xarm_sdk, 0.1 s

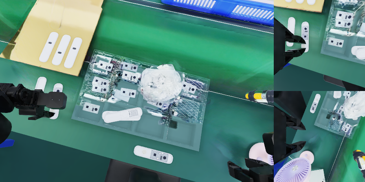R 215 -222 134, 16 7 -98, 37 -93 0, 49. L 231 460 32, -2 -1 -100, -98 -21 2, 17. Camera 210 111 692, 27 6 -96, 25 -97 1
right.set_servo_cartesian([214.7, -221.9, 134.2, -179.9, -9.9, 21.9])
right.set_gripper_position(440)
left.set_servo_cartesian([231.2, 460.1, 32.3, 178.8, -0.1, -77.7])
left.set_gripper_position(152)

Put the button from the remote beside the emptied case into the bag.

right.set_servo_cartesian([214.7, -221.9, 134.2, -179.9, -10.0, 22.0])
right.set_gripper_position(442)
left.set_servo_cartesian([235.7, 460.2, 56.6, 179.7, -0.1, -77.9])
left.set_gripper_position(30)
